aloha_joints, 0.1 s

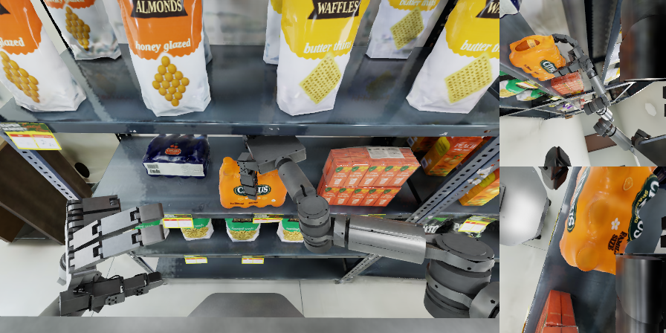R joints 146 -104 -5 49 -25 -53 -87, 489 -42 136, -10 -7 -99, -88 47 5, 156, tips -101 0 163, -208 -167 125, -187 -193 125, -51 -79 41, -35 -101 41. L joints -86 -86 -92 54 -142 -127 -43, 212 183 243, 31 -84 -43, 55 -21 81, 161, tips -105 7 160, -200 183 119, -177 207 119, -46 83 41, -29 104 41. Torso joints 13. Base. Head 0 50. Camera 37 -2 706, 65 -1 -76, 0 -100 1
[-1.509, -1.509, -1.612, 0.936, -2.473, -2.217, -0.756, 0.96, -0.105, 0.007, 0.160, -0.200, 0.183, 0.119, -0.177, 0.207, 0.119, -0.046, 0.083, 0.041, -0.029, 0.104, 0.041, 2.549, -1.820, -0.094, 0.850, -0.444, -0.917, -1.522, 0.96, -0.101, 0.000, 0.163, -0.208, -0.167, 0.125, -0.187, -0.193, 0.125, -0.051, -0.079, 0.041, -0.035, -0.101, 0.041, 0.013, 0.000, 0.000, 0.000, 0.000, 0.873]

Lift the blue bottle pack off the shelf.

[-1.432, -1.506, -1.660, 1.072, -2.494, -2.071, -0.865, 0.96, -0.105, 0.008, 0.160, -0.199, 0.182, 0.119, -0.177, 0.207, 0.120, -0.047, 0.083, 0.040, -0.029, 0.104, 0.040, 2.521, -1.784, -0.124, 0.906, -0.580, -0.979, -1.454, 0.99, -0.101, 0.002, 0.163, -0.211, -0.169, 0.122, -0.190, -0.195, 0.122, -0.051, -0.080, 0.042, -0.035, -0.101, 0.041, 0.013, 0.000, 0.000, 0.000, -0.002, 0.873]
